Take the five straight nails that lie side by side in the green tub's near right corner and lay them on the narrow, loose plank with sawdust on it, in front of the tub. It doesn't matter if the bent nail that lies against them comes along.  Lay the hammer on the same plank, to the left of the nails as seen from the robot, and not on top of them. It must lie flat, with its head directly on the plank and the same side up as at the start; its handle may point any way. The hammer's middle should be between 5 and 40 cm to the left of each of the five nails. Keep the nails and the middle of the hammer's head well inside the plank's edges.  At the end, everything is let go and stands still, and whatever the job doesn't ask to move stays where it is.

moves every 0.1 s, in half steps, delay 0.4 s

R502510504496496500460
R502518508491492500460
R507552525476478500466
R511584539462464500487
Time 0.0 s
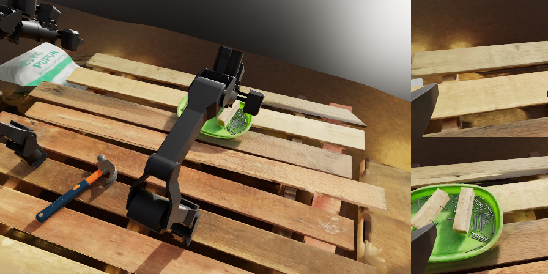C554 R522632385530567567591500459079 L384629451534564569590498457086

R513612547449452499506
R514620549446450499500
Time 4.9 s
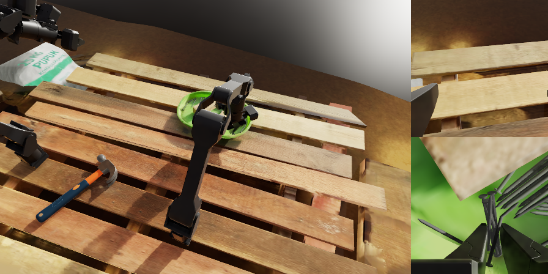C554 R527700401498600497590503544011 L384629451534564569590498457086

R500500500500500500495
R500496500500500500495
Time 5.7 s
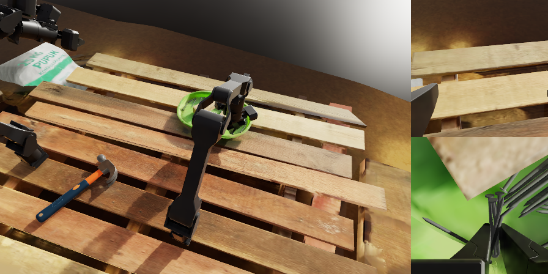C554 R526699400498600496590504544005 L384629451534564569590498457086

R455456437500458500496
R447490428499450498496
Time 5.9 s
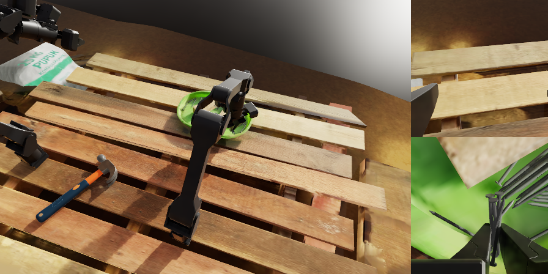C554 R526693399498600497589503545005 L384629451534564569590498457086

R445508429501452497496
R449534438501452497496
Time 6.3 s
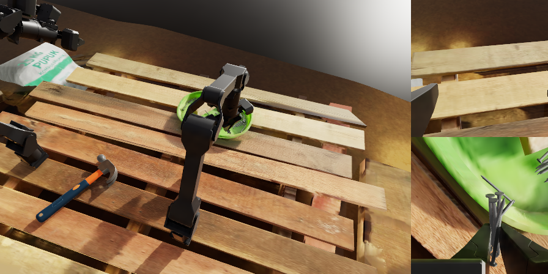C554 R516684386498600496574504567005 L384629451534564569590498457086

R484560479500468500496
R495546494502482499496
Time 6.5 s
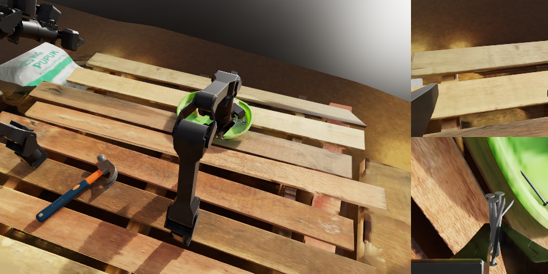C554 R511688380498600497562504578005 L384629451534564569590498457086

R500532500502494499496
R502514504
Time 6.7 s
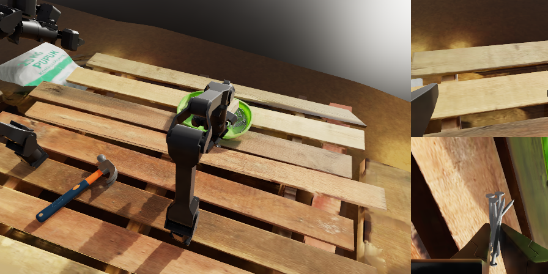C554 R508692377498600496553504585005 L384629451534564569590498457086

R502508499
hold
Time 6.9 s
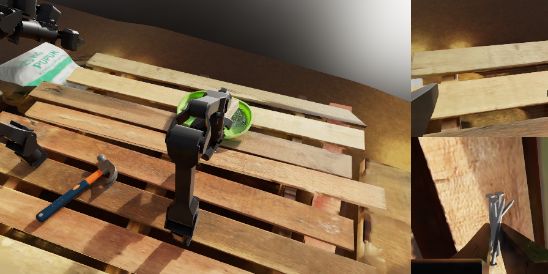C554 R508698376498600497546504589005 L384629451534564569590498457086

hold
hold
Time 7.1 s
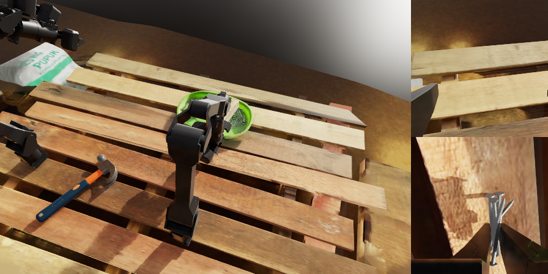C554 R507700375498600497546504589005 L384629451534564569590498457086

hold
hold
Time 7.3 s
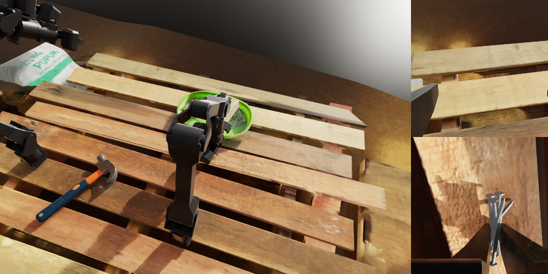C554 R507700375498600497546504589005 L384629451534564569590498457086

hold
hold
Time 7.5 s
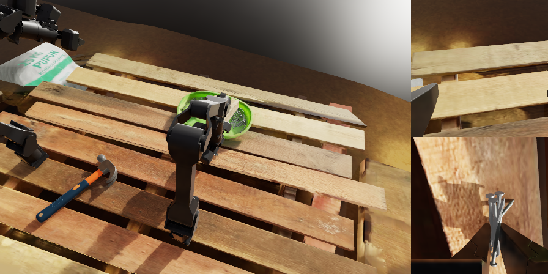C554 R508700375498600497546504589005 L384629451534564569590498457086

hold
R499500503500500500514
R498500501500500500510
R498498501500500500518
R501500497500500500505
R500492500500500500506
R500486500
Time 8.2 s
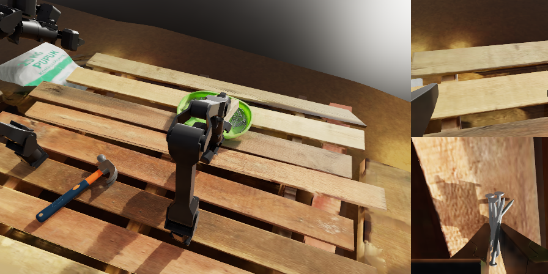C554 R508700376498600497546503589019 L384629451534564569590498457086

R501454502505500497500
R503426501513500494500
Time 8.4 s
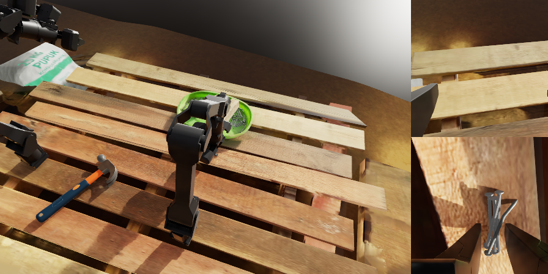C554 R507700376498600497546503589025 L384629451534564569590498457086

R507404506525500488535
R511398508533500485535
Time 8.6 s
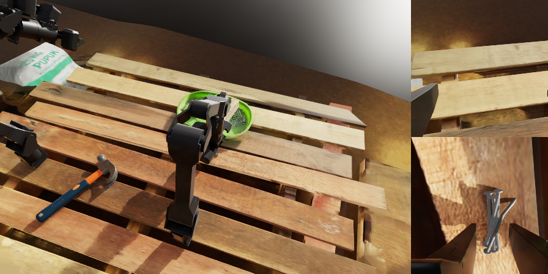C554 R508699376499600498546503588025 L384629451534564569590498457086

R513404509534500484522
R513412509533500485500
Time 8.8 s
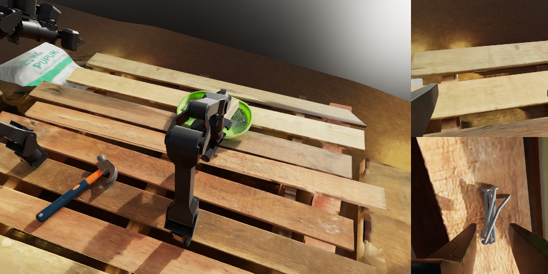C554 R508692376500600501546499589025 L384629451534564569590498457086

R511442506522500490500
R507468506511500495500
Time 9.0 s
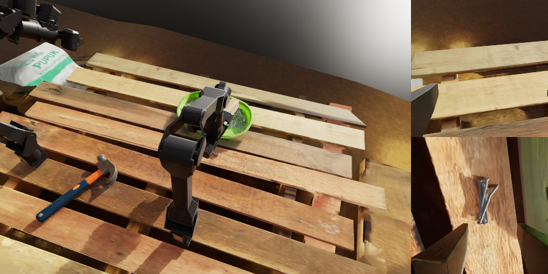C554 R509679377507599515546484587060 L384629451534564569590498457086

R502488504
R500494500
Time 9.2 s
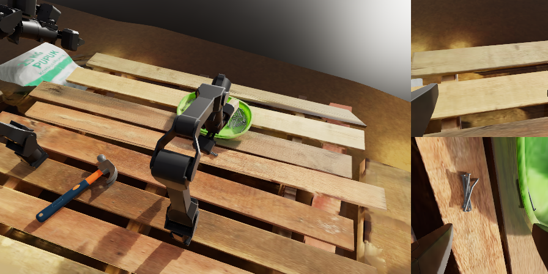C554 R510672378511596525545473585060 L384629451534564569590498457086

hold
hold
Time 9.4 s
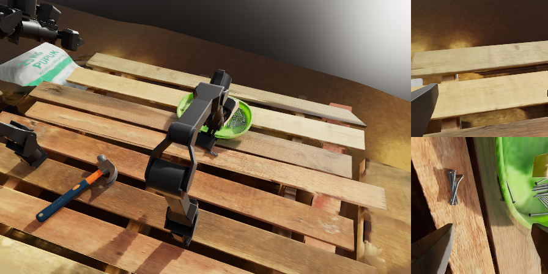C554 R511670379512595527545470584060 L384629451534564569590498457086

hold
hold
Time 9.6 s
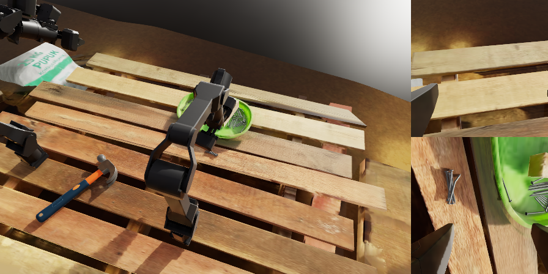C554 R511669379512595528545470584060 L384629451534564569590498457086

L502504490498502501460
L504508480496502502460
L511522444488508508464
L516534411480512514486
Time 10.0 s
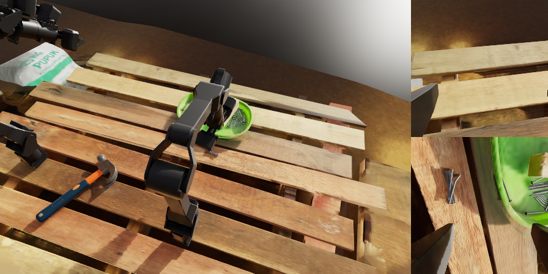C554 R511669379512595528545470584060 L384629450534564569590498457079

L520544387475514518506
L522550377474516519500
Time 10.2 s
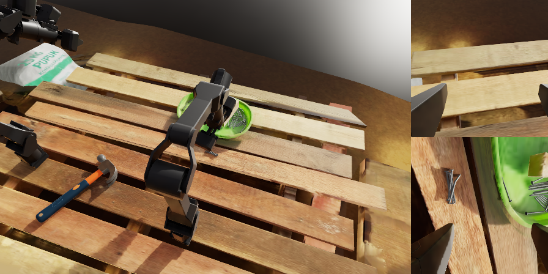C554 R511669379512595528545470584060 L385630447535566567589498455040

L523550374475518518500
L521550375475518518500
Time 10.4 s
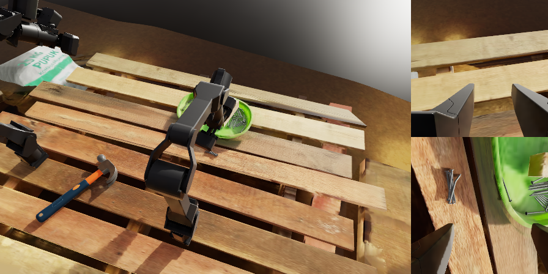C554 R511669379512595528545470584060 L387634437534572560587499451037

L521554375474516519500
L521554375474516519500
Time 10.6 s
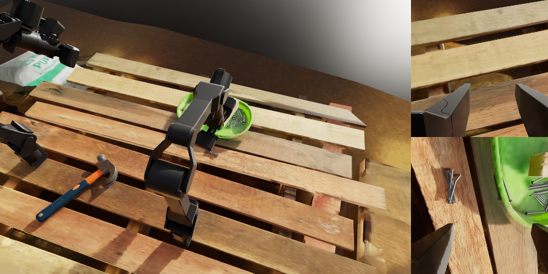C554 R511669379512595528545470584060 L389638424532579551584501446034

L520554378477514517500
L522556377479512516500
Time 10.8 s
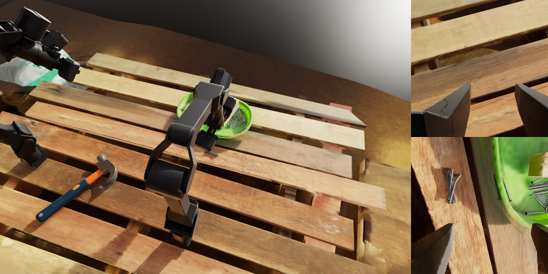C554 R511669379512595528545470584060 L392643412530586542581501441035

L523558379489508510500
L523558379
